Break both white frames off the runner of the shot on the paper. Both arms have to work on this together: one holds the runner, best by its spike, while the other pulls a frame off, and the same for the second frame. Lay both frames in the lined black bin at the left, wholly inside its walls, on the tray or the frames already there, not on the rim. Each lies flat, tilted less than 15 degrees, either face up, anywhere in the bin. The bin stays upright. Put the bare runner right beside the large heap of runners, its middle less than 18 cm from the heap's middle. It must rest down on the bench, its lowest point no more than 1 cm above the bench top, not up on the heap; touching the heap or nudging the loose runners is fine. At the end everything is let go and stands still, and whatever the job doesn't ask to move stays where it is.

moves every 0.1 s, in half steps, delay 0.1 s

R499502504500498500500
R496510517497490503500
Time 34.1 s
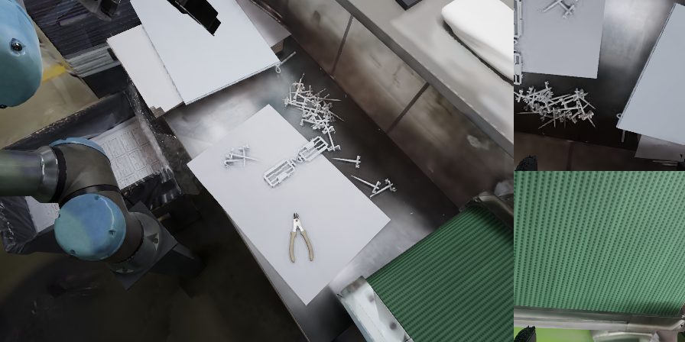C567 R607587227534588533429501571088 L477587358535587534429501570088

R491522539493480505500
R484536562489468507500
R475544583486458507500
R463556600484450507500
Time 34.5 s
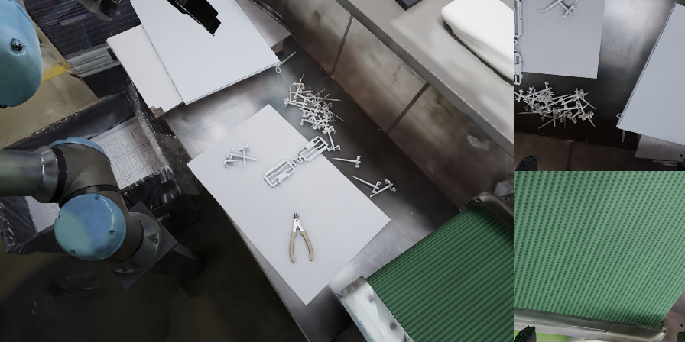C567 R604593237525591534418501557088 L477587358535587534429501570088

R448566615481444507500
R431576625479438506500
R412582633476432506500
R394588633476430504500
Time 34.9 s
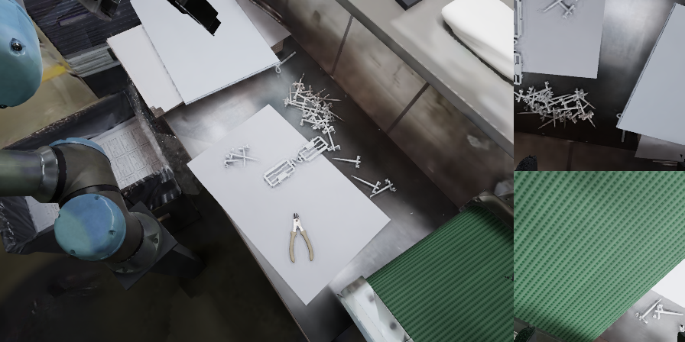C567 R592606259509595528403503523088 L477587358535587534429501570088

R376592629475428502500
R364596618476430498500
R356596606476430498500
R352592592477436496500
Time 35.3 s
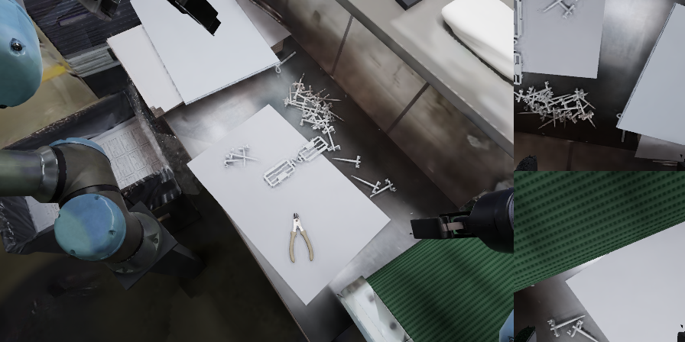C567 R569622281500599515402503479088 L477587358535587534429501570088

R355586574480440496500
R367574556484448494500
R386562540487456494500
R413548526490468497500
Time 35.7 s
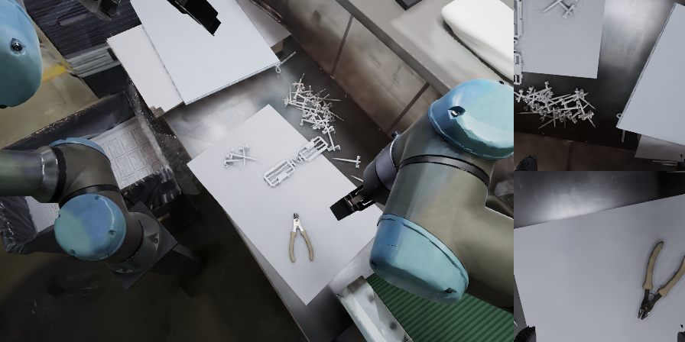C567 R544637292499600503415501447088 L477587358535587534429501570088

R445530516494480498500
R476512506497490500500
R494504500
hold
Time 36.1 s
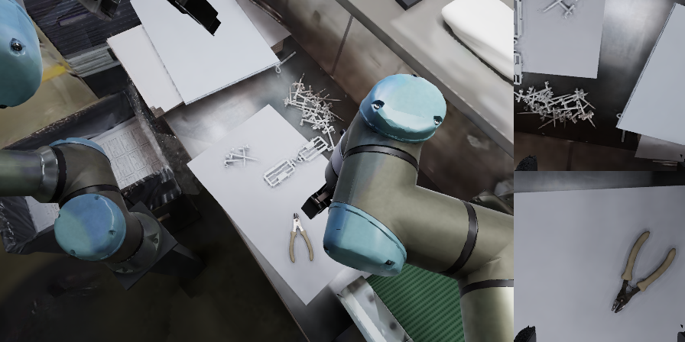C567 R537640294500600500421500439088 L477587358535587534429501570088

hold
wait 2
R501506514
R499520548
R494544594
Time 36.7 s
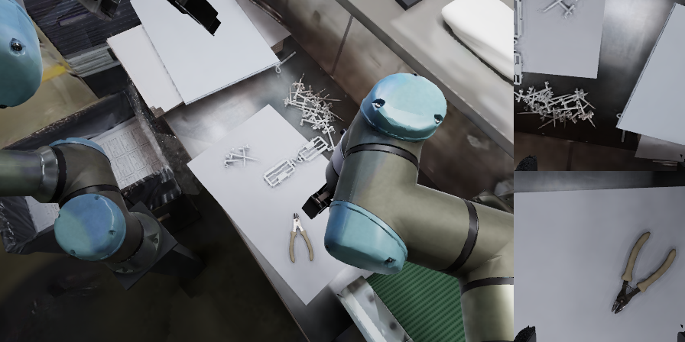C567 R538641296500600500421500439088 L477587358535587534429501570088

R486570635
R478594654
R468610656
R463616641
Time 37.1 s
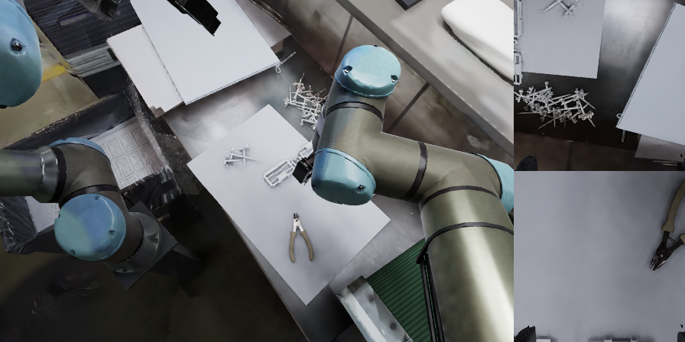C567 R534656322500600500421500439088 L477587358535587534429501570088

R463606613
R474574572
R487536531
R496508507
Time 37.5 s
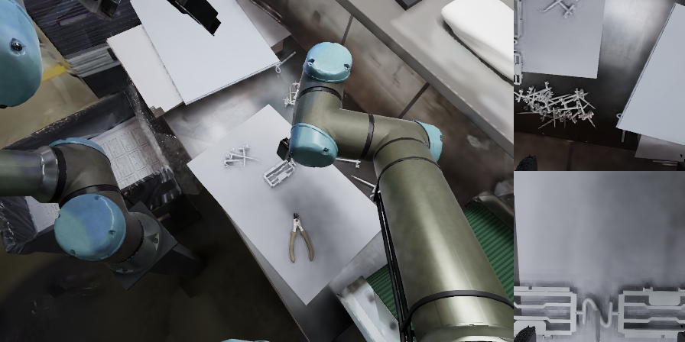C567 R529670336500600500421500439088 L477587358535587534429501570088

hold
hold
hold
R500510500500502500460
R502520501500502500460
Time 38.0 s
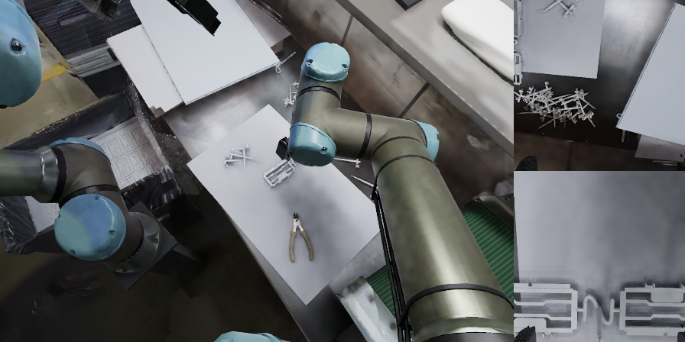C567 R529671337500600500421500439086 L477587358535587534429501570088

R502528501500500500460
R502530501500500500472
R503530500500500500488
R504530501500500500495
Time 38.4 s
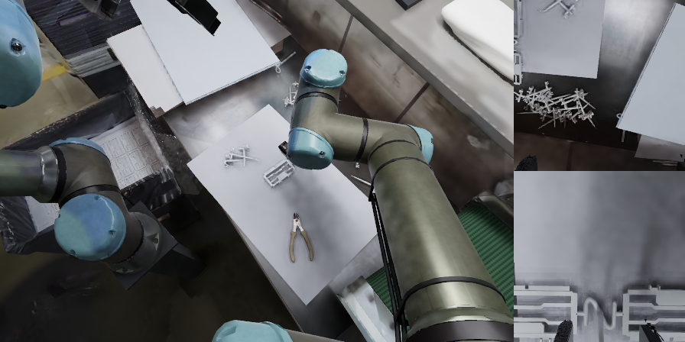C567 R529676337500600500420500440040 L477587358535587534429501570088

R504528501
R504528501
R503526500
R503524500
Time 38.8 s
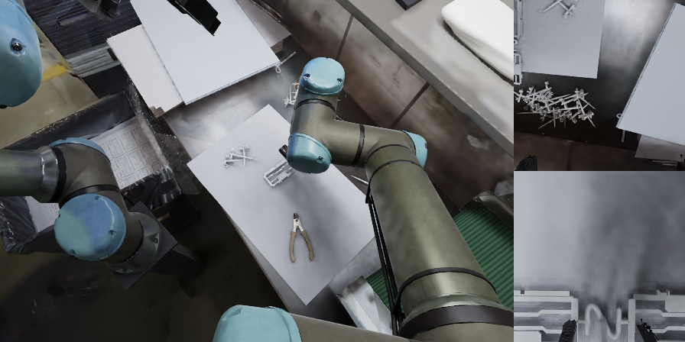C567 R530680338500600500420500440040 L477587358535587534429501570088

R502516501
R502512501
R501506498498502499460
R502504501500502500461
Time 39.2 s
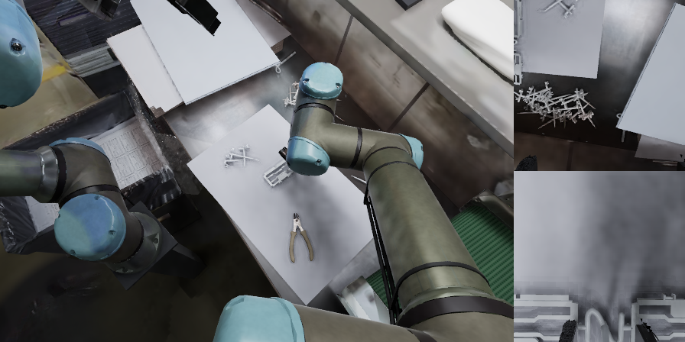C567 R530683338500600500420500440038 L477587358535587534429501570088

R500502500500502500463
R499502502500500500480
R501502498
hold
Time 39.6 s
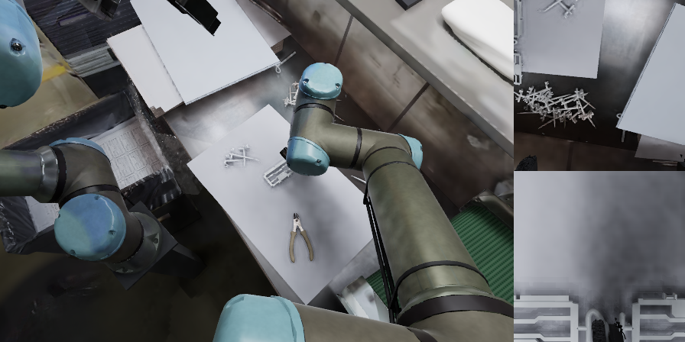C567 R530683338500600500420500440004 L477587358535587534429501570088

hold
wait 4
R500478500
R500456500
R497430497500510500496
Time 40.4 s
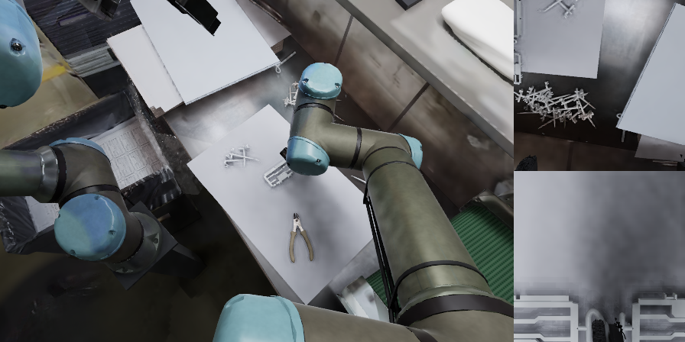C567 R530682337500600499420500440004 L477587358535587534429501570088

R495420496503522500496
R489424491503536500496
R485432487503540500496
R480438480500542500496
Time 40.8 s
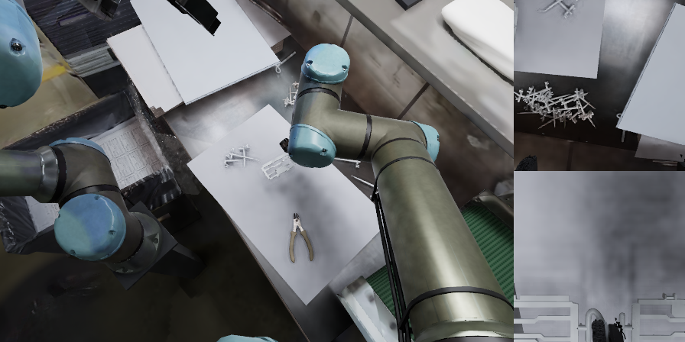C567 R529668335500600500410500456004 L477587358535587534429501570088

R478438474500540500496
R472438468500540500496
R470440464501542498496
R467442462501542498496
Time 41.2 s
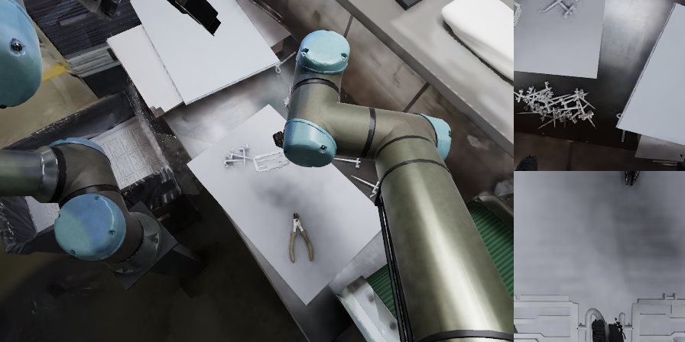C567 R524658330500600499402500480004 L477587358535587534429501570088

R467442459501542498496
R465440458502540501496
R465440458502542501496
R465440458502542501496
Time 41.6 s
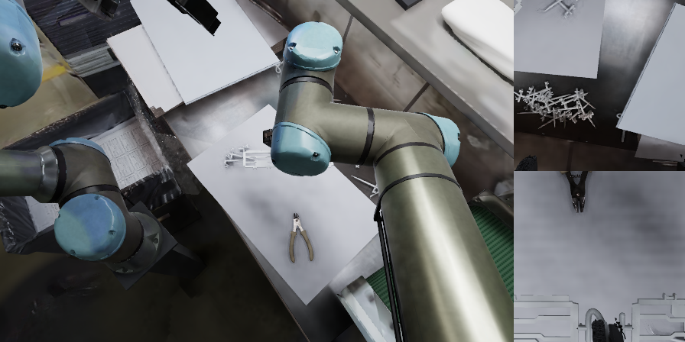C567 R518649322500600500400500506004 L477587358535587534429501570088

R464442459501542498496
R465442458501542498496
R465442458501542498496
R471452463500534500496
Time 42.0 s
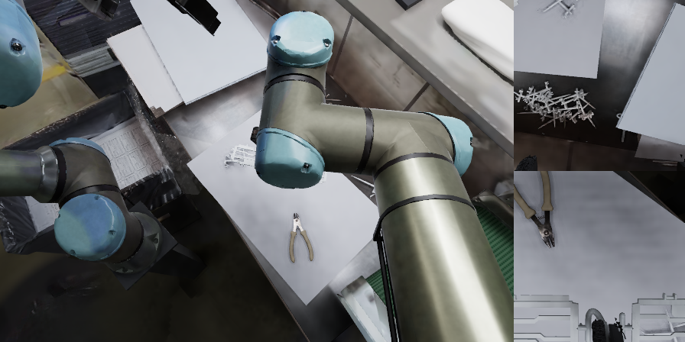C567 R512639315500600500405500532004 L477587358535587534429501570088

R476462472500526500496
R487478487500512500496
R494486495
R499494502
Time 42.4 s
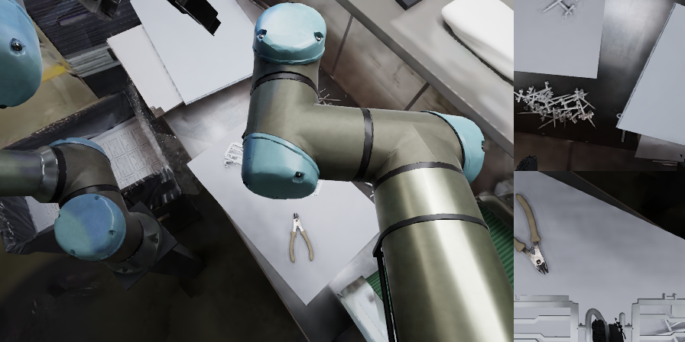C567 R509635311500600499409500543004 L477587358535587534429501570088

R499496502
R499494502
R499496502
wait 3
L503504497500504500500
L509518489499512502500
L519538477498526506500
